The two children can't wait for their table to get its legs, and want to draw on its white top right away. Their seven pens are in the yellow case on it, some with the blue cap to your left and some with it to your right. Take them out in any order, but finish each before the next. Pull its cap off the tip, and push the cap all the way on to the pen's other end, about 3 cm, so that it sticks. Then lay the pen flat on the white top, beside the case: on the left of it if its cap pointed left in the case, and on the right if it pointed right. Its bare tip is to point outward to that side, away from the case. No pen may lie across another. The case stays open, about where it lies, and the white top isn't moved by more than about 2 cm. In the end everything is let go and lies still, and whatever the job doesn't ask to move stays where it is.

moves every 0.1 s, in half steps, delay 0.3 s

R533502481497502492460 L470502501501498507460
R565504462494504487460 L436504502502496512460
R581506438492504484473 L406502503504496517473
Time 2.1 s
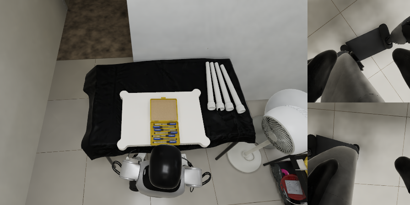C562 R557847310497590543598495517063e554761280 L487845321523592532587495451063e474759293

R580506424489504485492 L393498509507496520493
R555510395481506488500 L393498493503496520500
R532516366474506494500 L400502475499496519500
R519514335465508497500 L416510436490494515500
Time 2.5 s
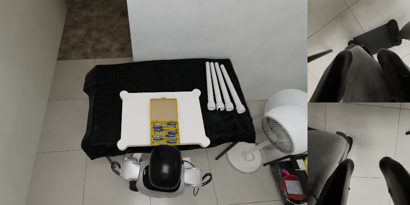C562 R567848300505593537598489515030e556761276 L473846320513593534588504454029e470759291

R523508315459510494500 L429516409484494513500
R526496344468508494500 L438516376476492512500
R533488380479504494500 L438514361471492514500
R537478478509496493500 L432504348466492514500
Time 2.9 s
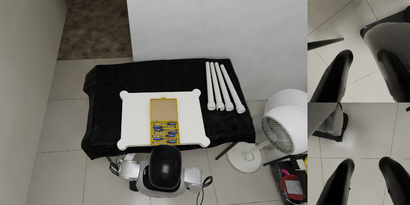C562 R572850271509598517599489513030e558760267 L457848307502596526590510457029e465759286

R532472554535488495500 L427496339463492517500
R524460628559480493500 L426486358469492518500
R518452654568476493500e512498513 L432482375474494516500
R512440641565476494500e515498517 L447480438494500509500
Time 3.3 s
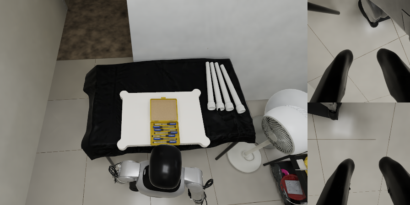C562 R576847266511597520598486514030e559759262 L448849286495599511591509459029e462759279

R513432611559478493500 L463482489510506502500
R516414552546488508500 L491482561531512493500
R520398515538494524500 L508482598544518487500
R528370490533502537500 L521476625551524486500
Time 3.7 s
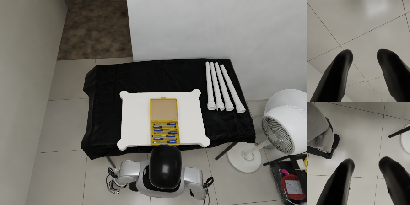C562 R578838292508582557595476520030e562757260 L439846273489599504591512459029e459758274

R533356483531506545500e502436404 L527470630553528487500
R525344480529502540500e497430412 L527460614550526488500
R529336497536500529500 L525452594546524486500
R513334522539494516500 L511436554541510480500
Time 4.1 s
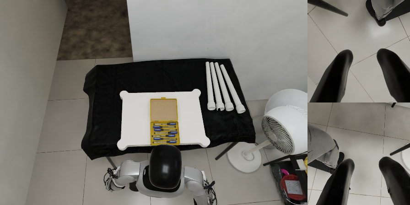C562 R580820288491572569598493520030e564749246 L443842293499594533586517453029e457757273

R503336546545492507500 L501422530536498474500
R485344574544488503500 L486402507534482464500e484464407
R476354592542488502500 L478386502534472460500
R461370607537488504500 L470372494534472460500
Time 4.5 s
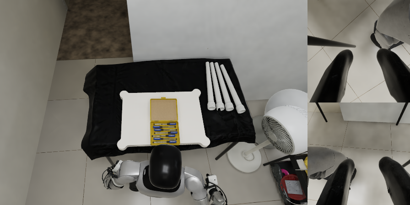C562 R581794289480554582598503522030e564738235 L447833303514583553584518450029e455755270

R449382615533488509500 L471364492535474462500
R438402615523484507500 L479360504535486471500
R429416616517480505500 L484356517538494481500
R422436602506472496500 L500358532537504489500
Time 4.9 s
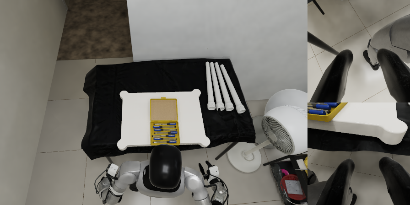C562 R573773306471534589595501531030e567733234 L445814299524569569594503465029e454747254

R418450590499466487500 L508360540535510493500
R417468568490456470500 L519366555532512489500
R417478555486452460500 L524374559528512485500
R416492537481446445500 L531386567519508473500
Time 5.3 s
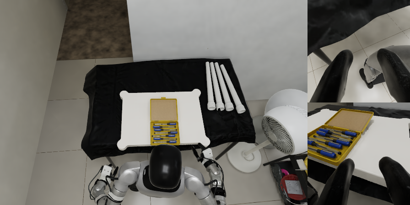C562 R560760326457528586589496546030e577734244 L445791302531551580593500464029e453737245

R418502527477444439500 L534396570512504466500
R419516513473440433500 L541404575505502455500
R424530502468442429500 L543410576499500450500
R435544489468448435500 L539426570497500454500
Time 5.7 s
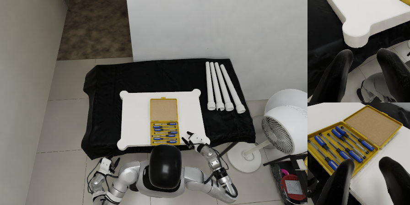C562 R542754338441552562558473577030e588729270 L452771314544534583589489457029e448730244

R451544487473456439500 L535436562498500458500
R475536492480472453500 L525452549499498470500
R486524503487482462500 L519460538499498476500
R498512506495492481500 L509474521501500487500
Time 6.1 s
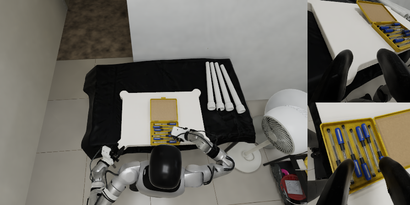C562 R528757337445576534519471594030e586725293 L459760325552523582584467457029e444727247

R502498512501498492500 L503484510
R507492514504504500500 L497490503
R503486514506504500500 L497490503
R502484516508502501500 L497490503
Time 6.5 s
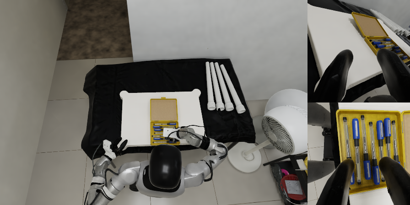C562 R526762335456587523505477597030e581723304 L462757329554519582580458457029e441728250

R502484516508502501500 L497492503
R500484515507502503500 L497494501
R500488511506502502500 L500496500
R500492506
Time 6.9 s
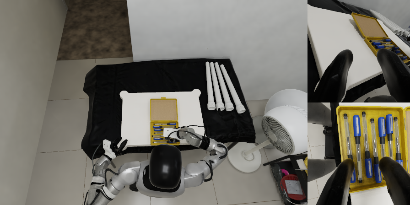C562 R526761336456587524506477597030e581723304 L461756329554518582580458457029e441728250

R501496503
hold
hold
hold
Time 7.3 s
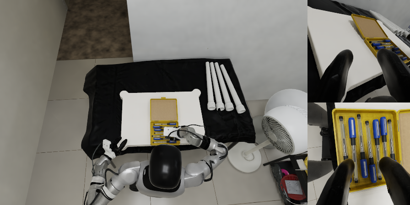C562 R526760337455586526507475596030e581723304 L461756330554518582580459457029e441728250

hold
R490516494492498499488 L513492510500500496500
R482532486482494497488 L527482519501502492500
R469556475468490494494 L545468533501504487500
R464572466460488492500 L557464540500504483500
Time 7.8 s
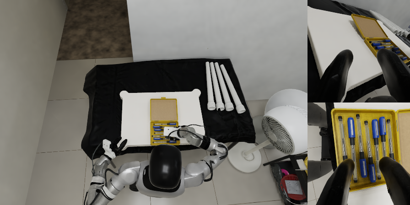C562 R525761337455586524506476597022e580724305 L462755330554517582580458457029e441728252

R467562469466490493500 L573454549502506479500
R479550477473492493500 L582450554502508475500
R491528485484494496500 L579454551501508477500
R493514491492496499500 L569462543497506480500
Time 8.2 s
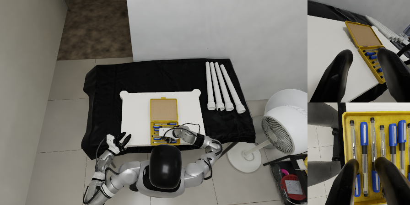C562 R520770334457590507502493600018e576726308 L470749337556512582576453454029e439731256

R499504493 L553476530495504485500
R497502492 L542482524496504488500
R496502494 L525492512499504493500
R496502494 L514498503
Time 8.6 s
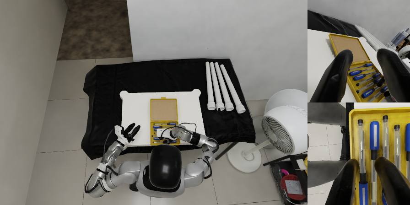C562 R519773333458591501500499600018e573727310 L483740346561503580567444451029e437736266

R496502494 L504502500
R498500495
hold
hold
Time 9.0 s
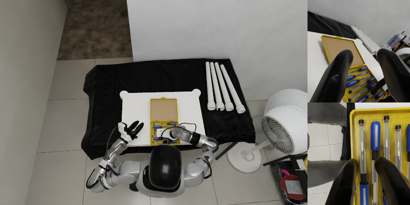C562 R519773332458591501500499600018e573727310 L485740347562502579565442451029e437738269

hold
hold
hold
hold
R501508498500498500494
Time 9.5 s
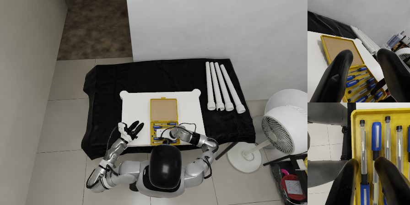C562 R519773332459591500499499600018e573728310 L485740347562502579565442450029e437738270

R500516496500498500494
R500520494
R503518499503498499500
R500522500
R501528503
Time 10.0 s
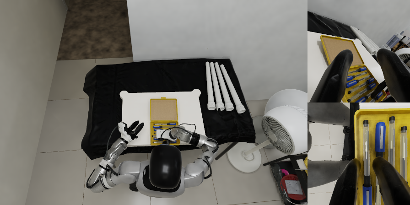C562 R518775330458591498498501600013e573728310 L485740347562501579565442450029e437738270

R503526503
R502520505
R506520500
R503510499
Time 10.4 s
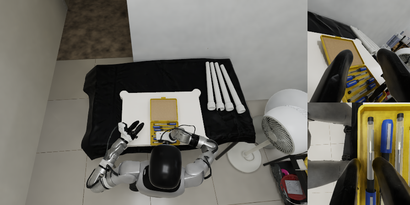C562 R518778330457590499495499600013e573730309 L485740347562501579565442450029e437738270

R501506498
R501506498
R503506499498500499487
R503506497498500499487
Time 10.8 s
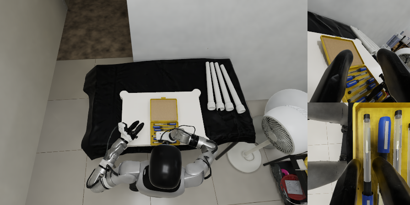C562 R518779331458591500497498600013e573731309 L486740347562501579565442450029e437738270

R500482504499504502494
R499462508500506504494
R496430520502514512494
R492406531505518519494
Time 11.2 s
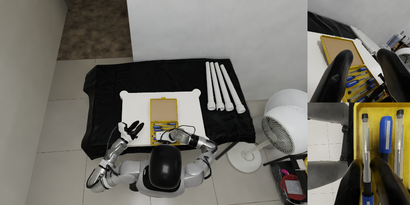C562 R518780331458591500497499600007e573730309 L486740347562501579565442450029e437738270

R485392552508534533494 L510504502497500497500
R480386570510544545494 L521506502494500493500
R476390592514558557494 L538516502489500489500
R477400605516564562494 L552522499486500486500
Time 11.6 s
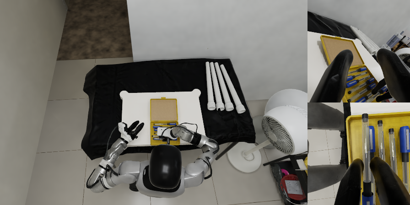C562 R517765337448585508512498599007e573730309 L486740348562501579564441451029e438740271

R482416605515562558494 L576530498480502479500
R490428600514556551494 L591536498477502476500
R495446578511544537494 L590538497477502478500
R495460561508532529494 L579538497478502480500
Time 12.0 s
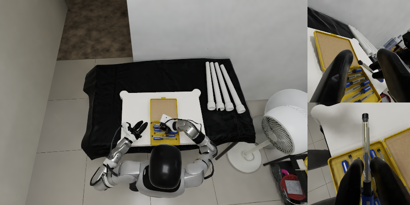C562 R512750353430562536546501589007e569735309 L496743349561500579557430456029e444747274

R500474537507518516494e492500503 L562532497482502486500
R503486519503508508494e504494501 L551524497487502488500
R501492503 L532514496491502494500
R494492498 L517506496
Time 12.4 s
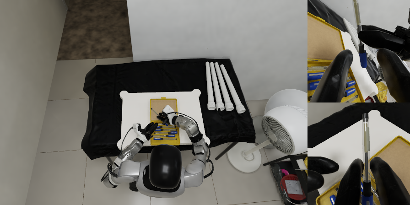C562 R511745362429550550560506580007e565739309 L508748349562502579548420464029e451754276

R496492499 L506500496
R496494499 L506498496
R496494499 L506498496
R498496499 L506498496
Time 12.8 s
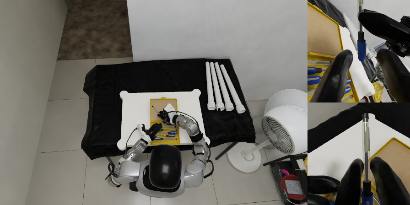C562 R511745362429549551561506579007e565739309 L511750349562503579546418467029e455756277

L503498497
L503498499
hold
hold
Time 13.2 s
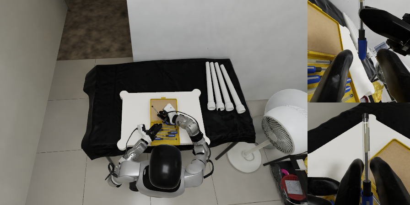C562 R511745362429549551561506579007e565739309 L512750349562504578546418467029e455756278

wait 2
L510502508
L519506516
L526514526500498500500
L526518528
L523516529
L521512528
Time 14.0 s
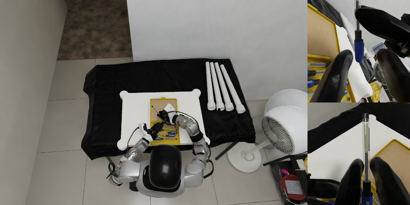C562 R511744362429549551561506579007e565739309 L515750351563501578544417465029e458757281

L515510521
L511508515
L505506509499500502470
L502506505499500502470
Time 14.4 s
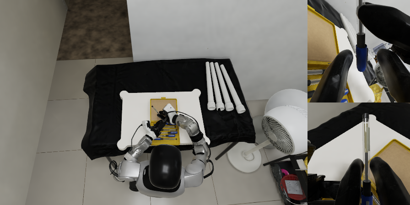C562 R511744362429549551561506579007e565739309 L519751355562501578545417466029e461758284

L504502501499500502485
L502502501499500502485
L508506497499500502485
L511510494
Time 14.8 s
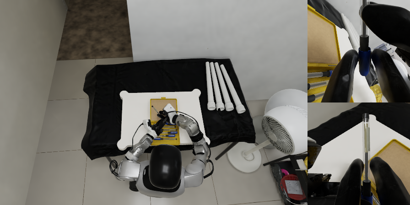C562 R511744362429549551561506579007e565739309 L519751356562502578545417466016e462759285

L521520485
L529528475
L536536469
L539536468
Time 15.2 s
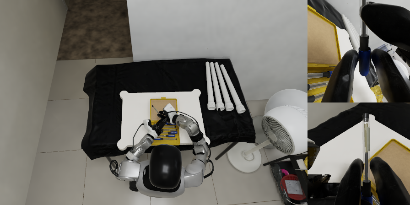C562 R511745363430549552561505579007e565739309 L520752356561502579546418467016e463759285

L518526471510500513490
L502516468519500523490
L471494471545502555490
L450476475566502578490
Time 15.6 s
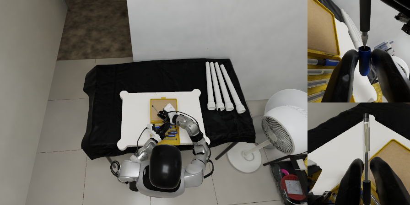C562 R511744363429549552561505579007e565739309 L526757351562502579547418466016e465759281

L433458501581500598490
L431442522586500602490
L422430548590498603490
L416424563590496603490
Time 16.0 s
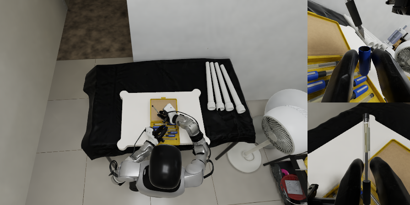C562 R511744363429549551561505579007e565739309 L516754348562502578575470441016e453754283

L418422570590496603490
L416422574590494603490
L426430571592494604490
L436436569592496604490
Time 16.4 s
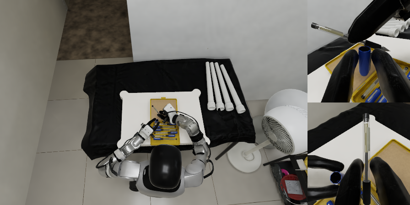C562 R511744363429549551561505579007e565739309 L505742356563501577570542442016e442743290

L459448565593496606490
L473462562593496606490
L492482551584496601490
L501496541578494596490
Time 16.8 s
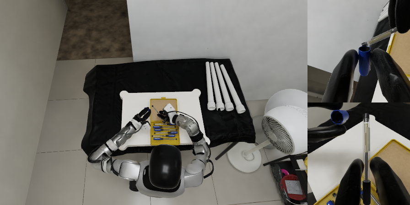C562 R511744362429549551561505579007e565739309 L497730367565498576517598489016e437730298

L507502526563494575490
L506504517551494555490
L503502510529494529490
L502496505516494513490
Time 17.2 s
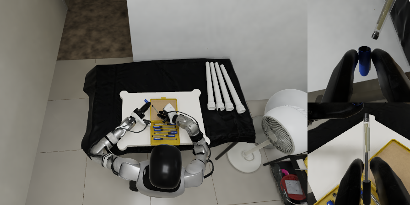C562 R511744362429549551561505579007e565739309 L500731371567500575467590530016e438728303

L496490505509494504490
L495484507506496500490
L490486509506496500490
L490486509505496498490
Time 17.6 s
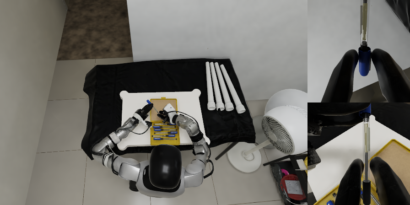C562 R511744362429549551561505579007e565739309 L502733371566500575458583536016e439729304

L490484509505496498490
L490484509505496498490
L490486509504496500490
L493490508
L496494505
